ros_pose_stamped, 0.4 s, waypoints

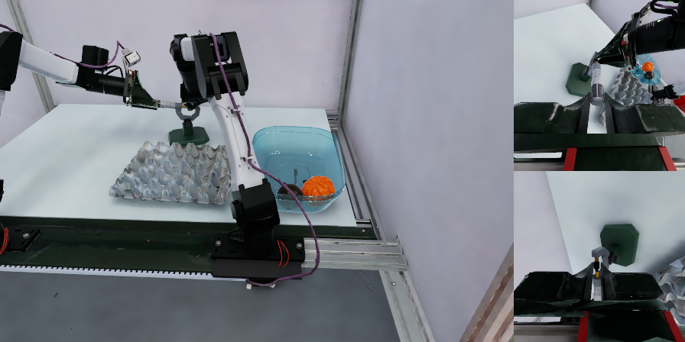R 503 -65 122, 55 -5 -83, -83 -13 -54, 12. L 466 47 142, 29 -92 -27, -78 -39 48, 24. Camera -552 -333 565, 84 5 -55, 5 -100 0
right_pose: {position: {x: 0.5032, y: -0.0646, z: 0.1223}, orientation: {x: -0.717, y: 0.635, z: -0.232, w: 0.171}}
right_gripper: {position: 0.0116}
left_pose: {position: {x: 0.4655, y: 0.0465, z: 0.1419}, orientation: {x: 0.744, y: -0.289, z: 0.377, w: 0.471}}
left_gripper: {position: 0.0241}

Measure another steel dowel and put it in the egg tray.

right_pose: {position: {x: 0.5048, y: -0.0677, z: 0.1227}, orientation: {x: -0.712, y: 0.639, z: -0.237, w: 0.168}}
right_gripper: {position: 0.0000}
left_pose: {position: {x: 0.4724, y: 0.0460, z: 0.1442}, orientation: {x: 0.501, y: -0.614, z: 0.570, w: 0.220}}
left_gripper: {position: 0.0000}
